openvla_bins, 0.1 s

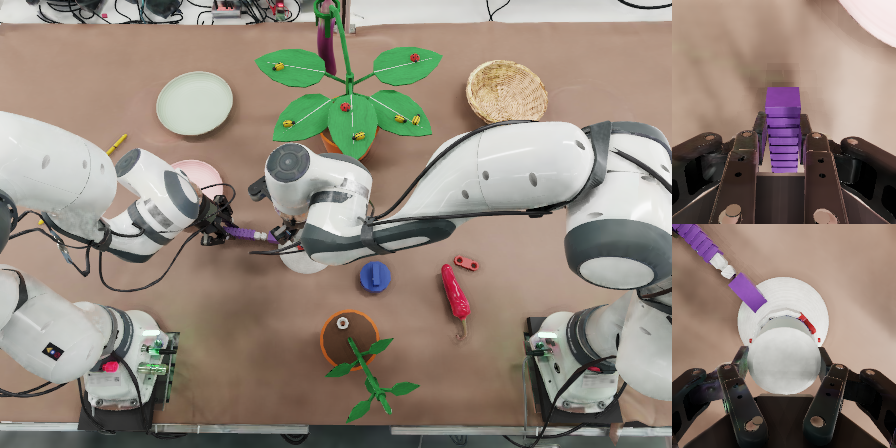R -77 12 976, 0 30 95, 76 -62 20, 65. L -270 19 1075, 34 39 86, 15 -92 36, 23. Camera 1053, -1 -35 -94

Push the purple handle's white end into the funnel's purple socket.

128 128 128 128 128 128 74 131 128 128 128 128 128 0
